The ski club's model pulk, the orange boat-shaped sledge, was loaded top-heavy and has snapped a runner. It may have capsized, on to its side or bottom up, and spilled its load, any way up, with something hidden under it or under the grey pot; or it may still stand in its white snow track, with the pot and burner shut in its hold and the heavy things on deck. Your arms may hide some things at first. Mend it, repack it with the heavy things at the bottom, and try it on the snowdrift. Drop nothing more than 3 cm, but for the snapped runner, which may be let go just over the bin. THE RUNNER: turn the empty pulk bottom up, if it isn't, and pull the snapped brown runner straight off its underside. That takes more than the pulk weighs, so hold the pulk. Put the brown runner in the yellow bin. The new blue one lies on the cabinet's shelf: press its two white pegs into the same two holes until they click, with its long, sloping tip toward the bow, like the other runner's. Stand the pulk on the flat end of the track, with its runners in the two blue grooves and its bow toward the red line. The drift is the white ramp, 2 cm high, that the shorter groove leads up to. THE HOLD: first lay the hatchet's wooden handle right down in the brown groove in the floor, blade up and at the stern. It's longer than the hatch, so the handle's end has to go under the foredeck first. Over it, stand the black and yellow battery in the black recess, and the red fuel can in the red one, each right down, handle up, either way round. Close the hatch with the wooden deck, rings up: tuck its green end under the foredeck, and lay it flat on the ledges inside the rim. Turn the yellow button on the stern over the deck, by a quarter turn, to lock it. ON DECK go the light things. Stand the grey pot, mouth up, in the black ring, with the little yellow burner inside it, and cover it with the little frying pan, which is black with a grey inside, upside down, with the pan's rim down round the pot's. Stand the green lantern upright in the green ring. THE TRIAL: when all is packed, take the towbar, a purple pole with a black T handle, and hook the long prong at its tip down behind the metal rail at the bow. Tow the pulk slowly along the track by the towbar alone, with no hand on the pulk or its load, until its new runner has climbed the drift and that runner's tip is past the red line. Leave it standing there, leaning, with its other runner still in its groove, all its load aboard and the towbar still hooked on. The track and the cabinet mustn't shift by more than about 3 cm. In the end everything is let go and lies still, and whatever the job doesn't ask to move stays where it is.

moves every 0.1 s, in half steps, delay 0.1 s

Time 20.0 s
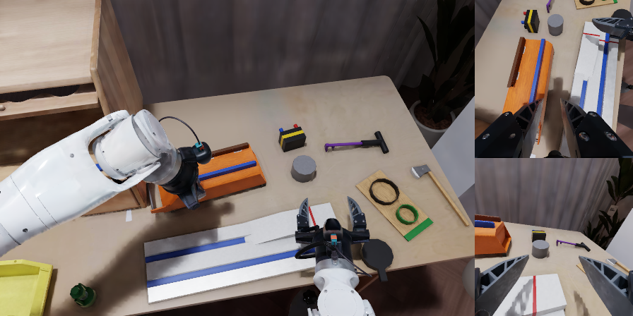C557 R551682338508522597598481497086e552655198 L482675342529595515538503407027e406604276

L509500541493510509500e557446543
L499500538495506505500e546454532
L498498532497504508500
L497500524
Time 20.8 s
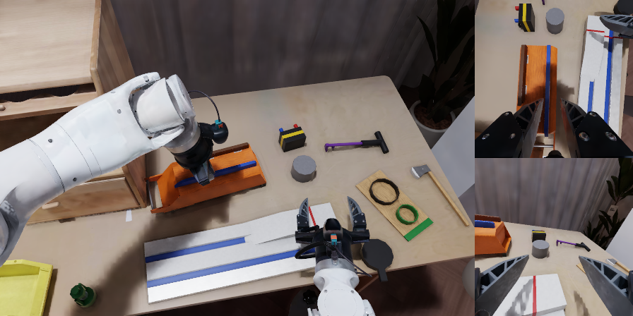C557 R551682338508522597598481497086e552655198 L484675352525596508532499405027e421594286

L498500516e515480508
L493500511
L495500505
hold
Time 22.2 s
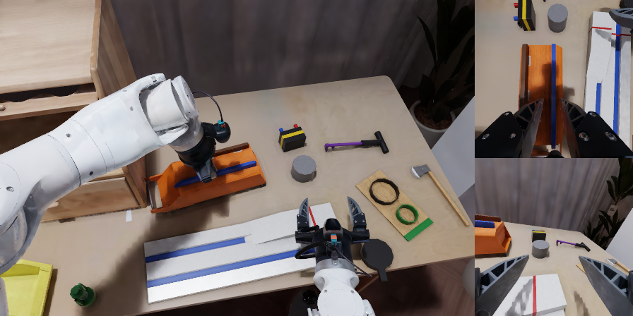C557 R551682338508522597598481497086e552655198 L485680355525596507530500404027e426595288

L502518500
L502516500e510498503
L502512500e508494503
L498504502502500502473
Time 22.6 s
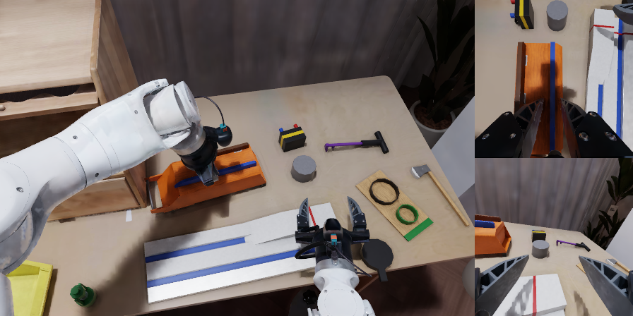C557 R551682338508522597598481497086e552655198 L486683355525597507530500405020e427596289

L498500502500500502473
L500500498500502500488
L500500500500500500493
L500500500500500500493
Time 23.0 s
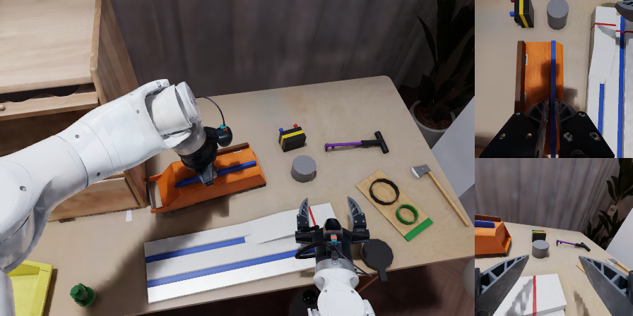C557 R551682338508522597598481497086e552655198 L486683355525597507529500404008e427595289

L500500500500500500493
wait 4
R491496495496492498460 L500484500
R483494492493486495460 L502468500
R474490485489478491460 L506442503
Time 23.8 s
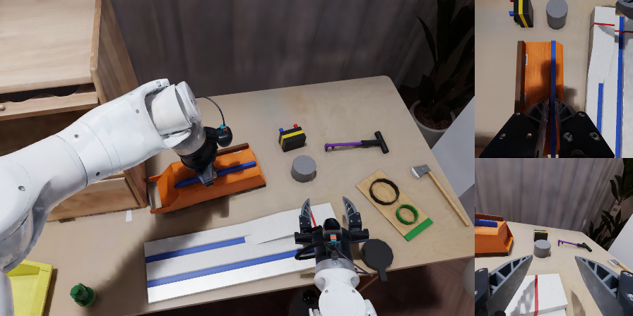C557 R549682338503524597598479502054e555654197 L485681354524597507529499404008e427594289

R466488480485472488474 L509426505
R476488485489480491487 L509442507
R474486485489478491500 L511448493
R462488479483470490500 L513442477
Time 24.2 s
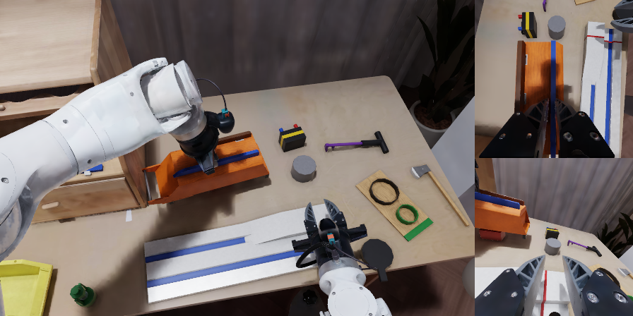C557 R542680333486536592593474525029e565652197 L487669353524597506530499405008e424587288

R462482479483468488500 L519446458
R466480482485468488500 L519464442
R479486489493480491500 L514484453e479474487
R479484491493480491500 L510492453e478474485
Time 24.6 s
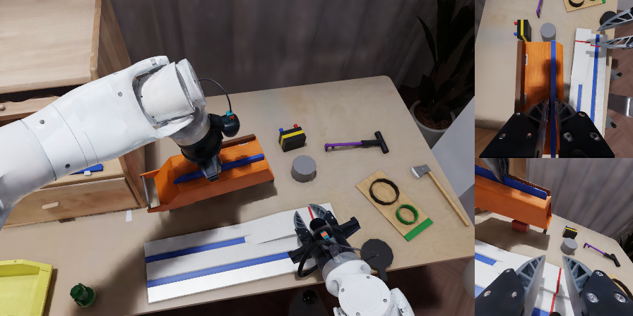C557 R536677330473545585586471542029e574650199 L490663344525597506530498404008e419584285

R468488482485472490500 L495500443
R477482491493480491500 L500504448
R475484489491478491500 L501502460
R464486480485470488500 L492504463500504498493e480478483
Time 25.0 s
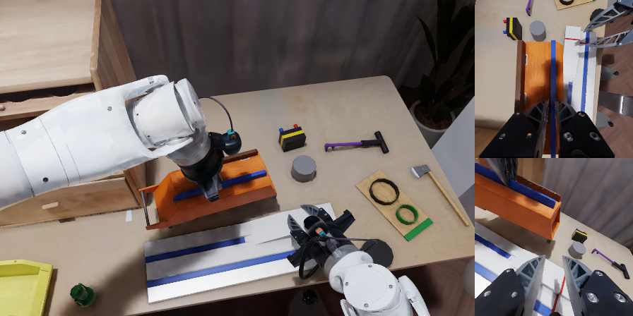C557 R530676326462555574575471560029e583649206 L489664335524597507530500404008e414582282

R462476483486466486500 L489508456e480470481
R460480481483466488500 L485506460502504500493
R460478483485466488500 L477510459502508498493
R460480481486466486500 L471512456500510498493
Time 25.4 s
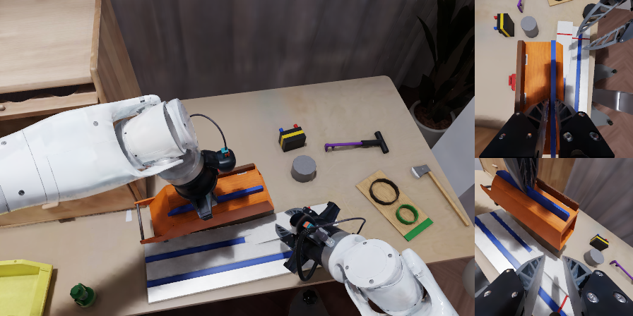C557 R520672321450569553553475581029e594646224 L485667325526596506525500403008e408578277

R462480481486466486500 L467514456500510498493e473472473
R464482483486466486500 L469514456500510498493e475470471
R464482483486466486500 L463516457502510500493
R464480483486466486500 L465516457500510498493
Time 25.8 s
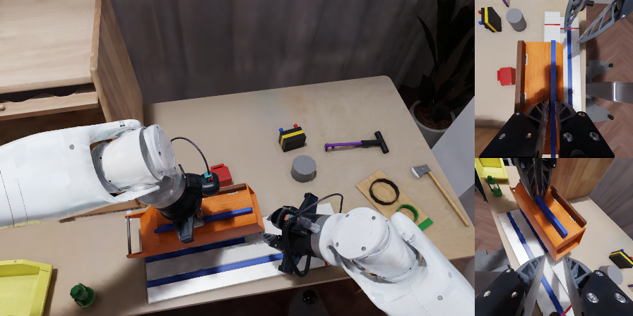C557 R513670316447578533531482593029e600641241 L479670318527596505519500402008e403576272

R465482486486468486500 L467514456500510498493
R471484488487474488500 L470512464500508498493
R481488494491482491500 L481508474500506498493
R481490492491484491500e434552532 L488506482e494488487
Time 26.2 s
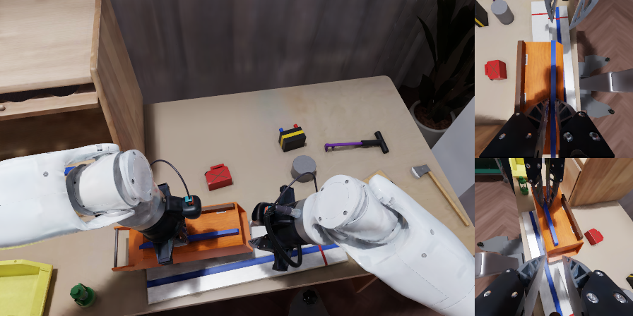C557 R507667312447584514510490599029e599638257 L473673310528596503513500401008e397576267

R479490489489484491500e432554532 L492502487500504498493e497486492
R469486486488486497500e451526538 L493500491
R476486495494488497500 L495500493
R488494497496492498500 L497500496
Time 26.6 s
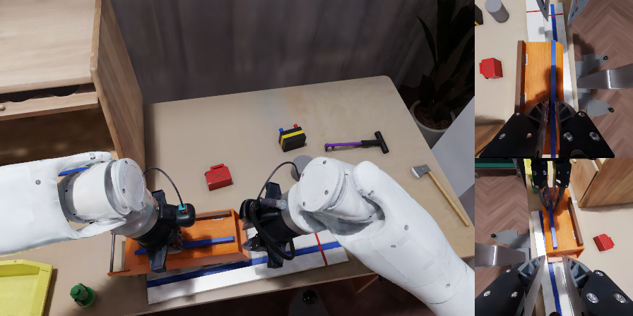C557 R503665310451587503498496600029e592640265 L471674308529596503511499401008e396575265

R492496499497494496500 L495500495
R491496495495492495500 L493502493502502498493
R493496495495492495500 L493502491502504498493
R495496495497494496500 L493502489
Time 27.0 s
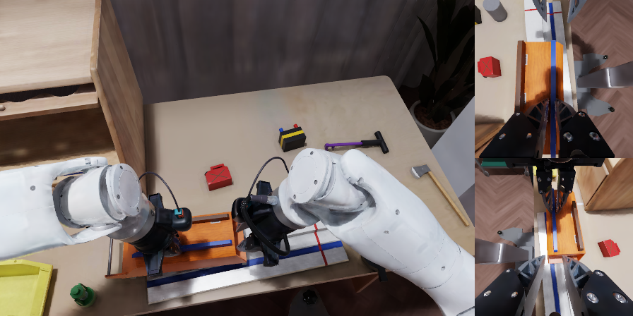C557 R501664309452588497492499600029e592637269 L470675306529596503510500400008e395575264

L497498494
hold
L502496502
hold
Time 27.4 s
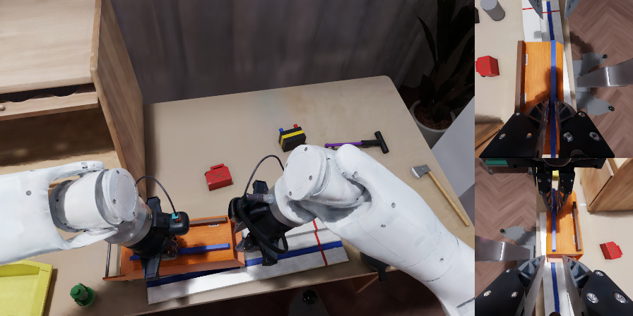C557 R501664309453588496491500600029e592636271 L469675306530595503509500400008e394575263

hold
L502504500
L502510500
L500512498
L500514500
L500516502
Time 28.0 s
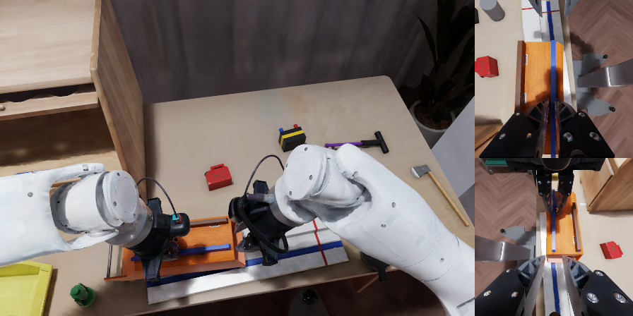C557 R501664309453588496491500600029e592636271 L470677306530595503509501400008e394576263

L500514500
L500514500
L500516500
L498514500
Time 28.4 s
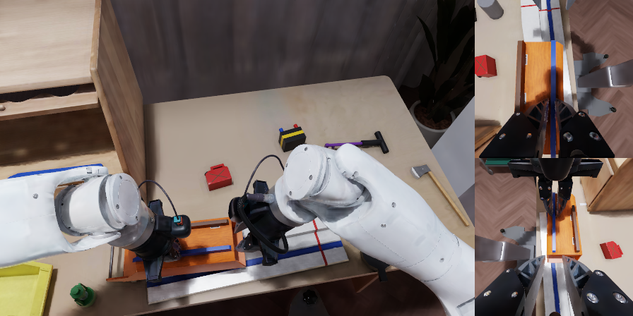C557 R501664309453588496491500600029e592636271 L470679306530595503509500400008e395577264

L498514500
L500516502
L500514500
L500510500
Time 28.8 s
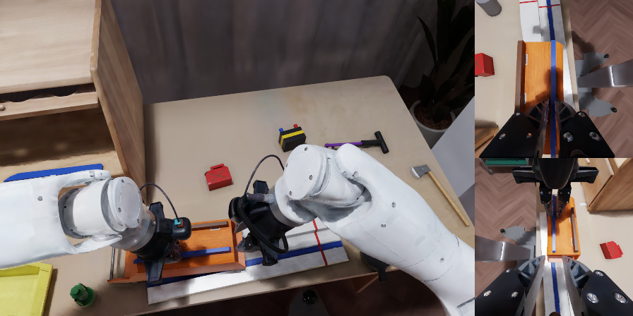C557 R501664309453588496491500600029e592636271 L470681306530595503509500400008e395578265

L500512500
L498514500
L498514500
L500500500
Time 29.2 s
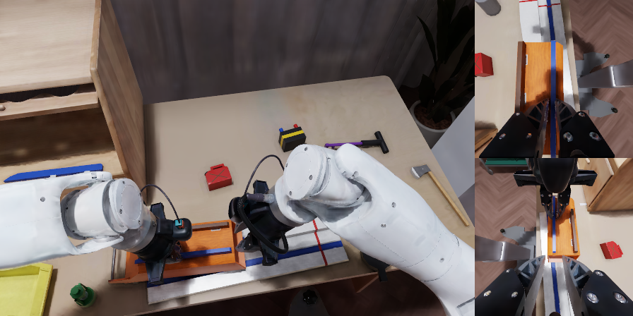C557 R501664309453588496491500600029e592636271 L470682306531595504509501400008e395579265

L500500500
hold
hold
hold
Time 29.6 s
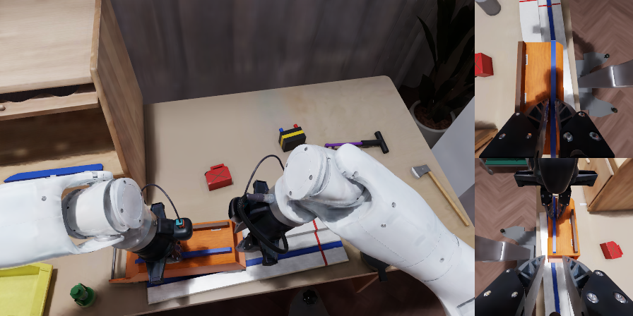C557 R501664309453588496491500600029e592636271 L470682306530595503509500400008e395579266

hold
R494504499 L500502500500500498514
R488510499 L500502500500500498511
R482512498 L498502500500500500507
R480512496
R480512496 L496492498
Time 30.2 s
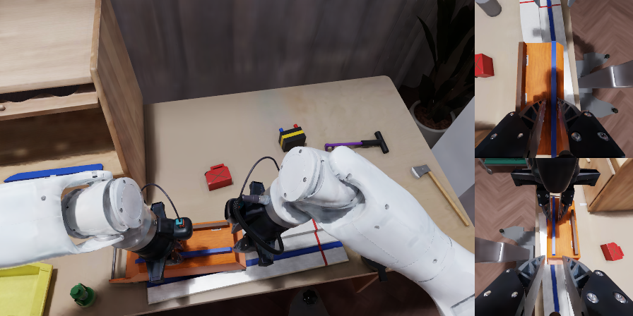C557 R498666309453588497491499600029e590638272 L470682306530595504509501400018e395578265

R481514494 L492482497
R481514494 L495456507
R480512496 L498438514
R484510496 L514452534502500498510
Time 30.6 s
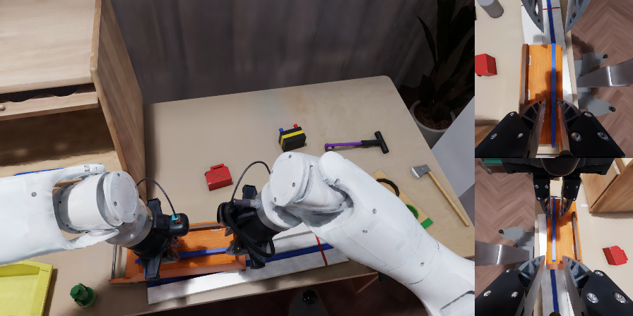C557 R495669309453588496491499600029e587640272 L469675307530595503509500400018e395576265

R489508495 L521478543502500498510
R491506495 L521492541502500500505
R490504497 L516494530
R492504497 L513494522
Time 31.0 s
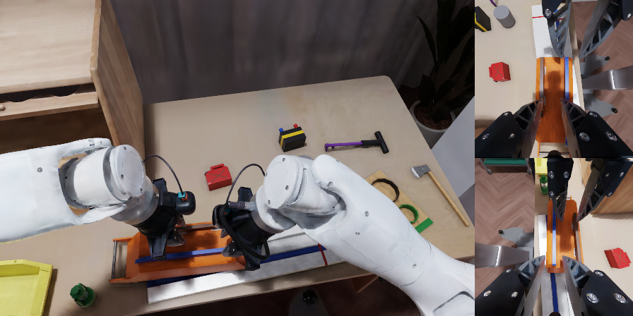C557 R494670308453588496491499600029e585641272 L473671315530595504509501400027e399574268

R492504497 L512498520
R492504497 L510500515e507512511
R490504497 L508500513e505512509
R492504497 L508500513
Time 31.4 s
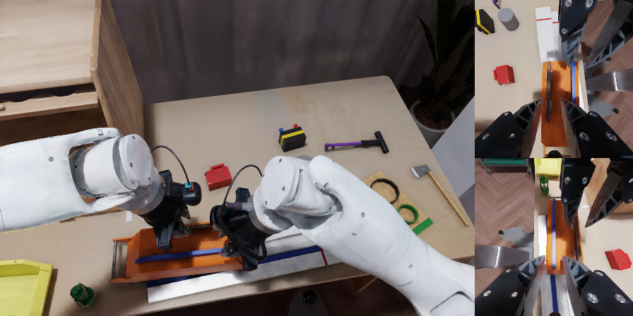C557 R492671308453588496491499600029e584642272 L475671318530595504510501400027e401575270

R493504495 L508500513
R492506497 L509500511
R492504497 L507500507
R496502498 L504500502
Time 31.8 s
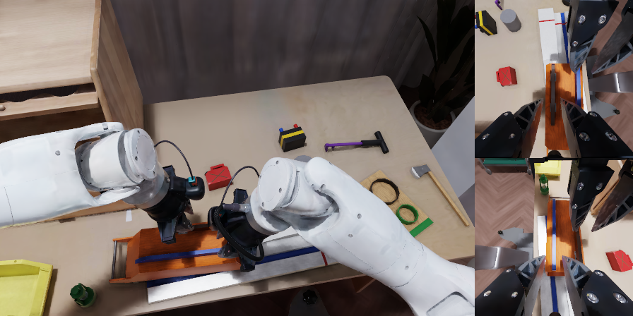C557 R492671308453588496491499600029e584643271 L476671321530595504510501400027e402575272

R496500498
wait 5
R494512499500500502500 L506512501498500500500
R488522501498498502500 L510524501
R486524500e500496504 L510530501
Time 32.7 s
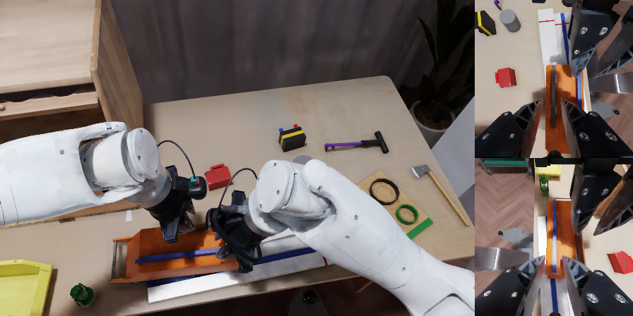C557 R490674308452588495490500600029e583643271 L477673321531595503509500400027e403576273

R488522501e507490509 L508526501
R496518503 L506522501
R496514502 L504518500
R494510501 L504516500498500502500
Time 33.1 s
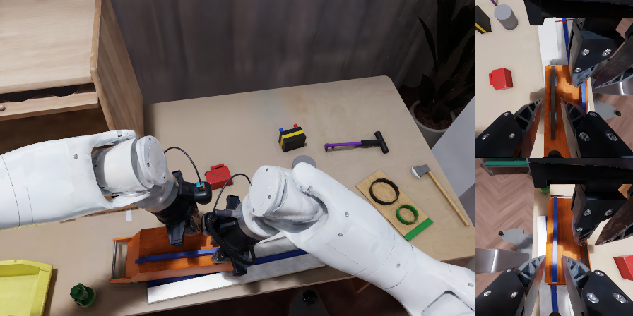C557 R488678308452588495490501599029e583643272 L479678321531595503509500400027e405579275

R494512499e509488507 L502514500
R494512501e511486509 L502514500
R499512506 L502514500
R498506504 L502510500
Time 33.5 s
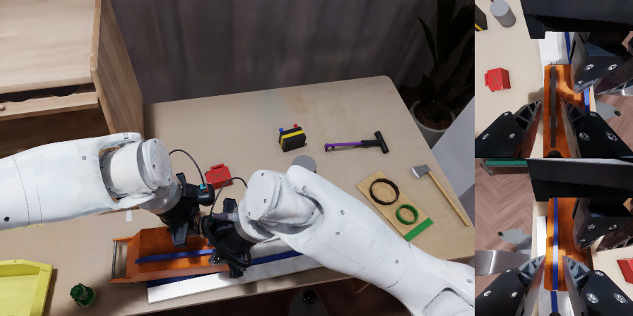C557 R487680308452588495490501599029e583642272 L480681321530595502509499400027e406580276

R498500502500498502471 L498506500500500500473
R500498502500498502471 L498502500500500500473
R500498502500500500486 L498502500500500500487
R500500500500500500493 L498502502500500500493
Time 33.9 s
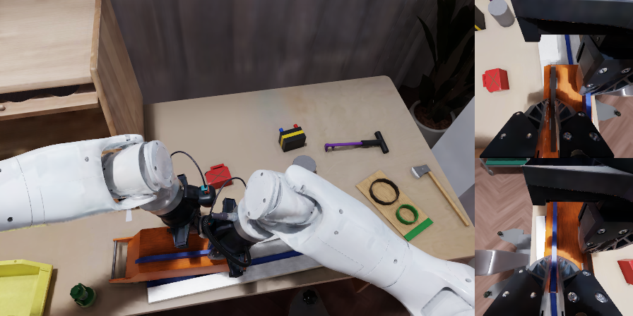C557 R486680308452587494489501599008e583642273 L480681321530595502509499400008e406581277

R500500500500500500493 L496502502500500500493
R500500500500500500493 L496502500500500500493
L498500500
hold
